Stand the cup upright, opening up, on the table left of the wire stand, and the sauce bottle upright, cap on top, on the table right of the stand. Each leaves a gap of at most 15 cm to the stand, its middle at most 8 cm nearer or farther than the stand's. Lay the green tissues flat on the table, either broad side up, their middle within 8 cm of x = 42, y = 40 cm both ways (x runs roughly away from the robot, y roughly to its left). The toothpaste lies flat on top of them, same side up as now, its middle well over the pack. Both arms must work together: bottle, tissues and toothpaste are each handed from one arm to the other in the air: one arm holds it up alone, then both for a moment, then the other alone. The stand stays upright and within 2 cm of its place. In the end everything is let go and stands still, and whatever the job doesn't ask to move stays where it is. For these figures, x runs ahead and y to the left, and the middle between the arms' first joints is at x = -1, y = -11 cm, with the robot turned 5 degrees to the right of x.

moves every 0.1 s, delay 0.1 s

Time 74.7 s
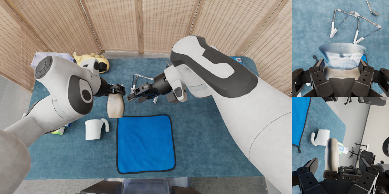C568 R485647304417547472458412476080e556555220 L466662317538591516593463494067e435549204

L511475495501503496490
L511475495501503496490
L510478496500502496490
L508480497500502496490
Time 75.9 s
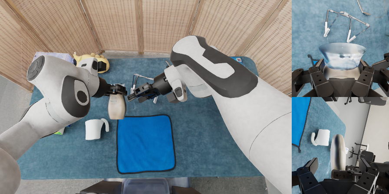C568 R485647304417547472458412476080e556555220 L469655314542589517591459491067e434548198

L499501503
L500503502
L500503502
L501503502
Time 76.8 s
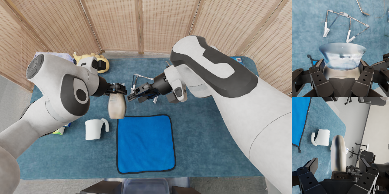C568 R485647304417547472458412476080e556555220 L469655315542589516591459491067e434548199

hold
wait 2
R494503497501500499500
R489507495503501499500
R479514490504501498500
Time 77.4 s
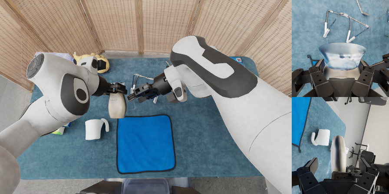C568 R484647304417548472458413475080e555555220 L469655315542589516591459492067e434548199

R470520485504501498500
R465522483503500499500
R463523484
R469520487
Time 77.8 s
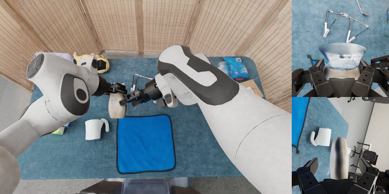C568 R474653300418551475456414473080e553555219 L469655315542589516591459492067e434548199

R474517492
R482514496
R487511500
R492508502
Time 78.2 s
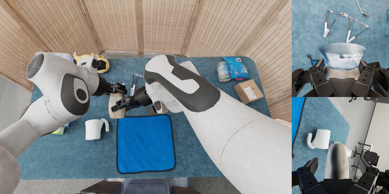C568 R468657297418551475455415472080e551555219 L469655315542589516591459492067e434548199

R494506503
R495504503
R495503502
R495503502500499501460
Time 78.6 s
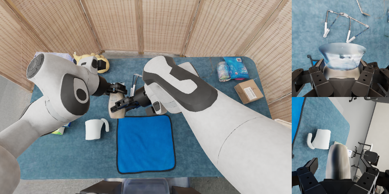C568 R468657297418551475455415472080e550556220 L469655315542589516591459492067e434548199

R495503502500499501460
R496503503500500501460
R497502503500500501460
R499500504500500501460
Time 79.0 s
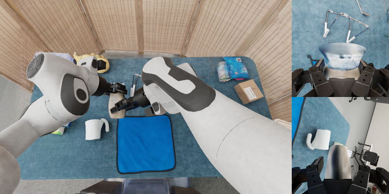C568 R467658296418551475456415472047e550556220 L469655315542589516591459492067e434548199

R500499504500500501460
R501499503500500500460
R501499502500500500460
R501499502500500500460
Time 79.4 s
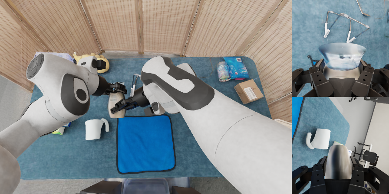C568 R466658297418551475456415472042e550556221 L469655315542589517591459492067e434548199

R501499502
R501499502
R501499502
R502499502
R502499502 L501500498
R502499501 L501500498
R501499501 L501500498
R501499501 L501501498
R501499501 L501501498499501500518
